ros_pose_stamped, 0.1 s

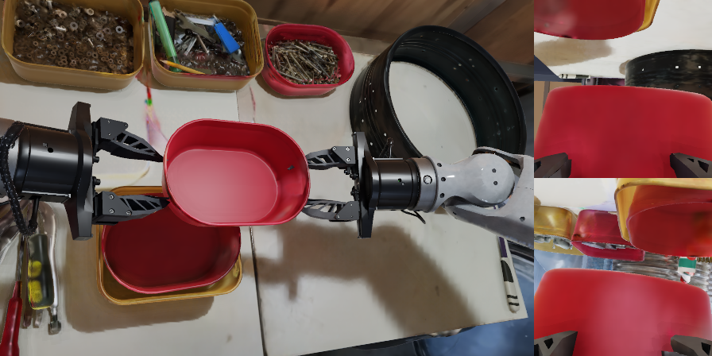R 313 -102 201, 9 94 -32, -99 5 -12, 44. L 316 91 207, -1 -95 -32, 100 1 -4, 48. Camera 152 203 720, 28 -42 -86, -12 -91 41
right_pose: {position: {x: 0.3129, y: -0.1024, z: 0.2005}, orientation: {x: -0.583, y: 0.566, z: 0.364, w: 0.454}}
right_gripper: {position: 0.0441}
left_pose: {position: {x: 0.3156, y: 0.0912, z: 0.2071}, orientation: {x: 0.564, y: 0.585, z: -0.423, w: 0.401}}
left_gripper: {position: 0.0477}

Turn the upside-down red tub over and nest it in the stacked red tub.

right_pose: {position: {x: 0.2733, y: -0.0575, z: 0.1882}, orientation: {x: -0.626, y: 0.573, z: 0.315, w: 0.425}}
right_gripper: {position: 0.0436}
left_pose: {position: {x: 0.2716, y: 0.1276, z: 0.1910}, orientation: {x: 0.594, y: 0.611, z: -0.365, w: 0.374}}
left_gripper: {position: 0.0466}
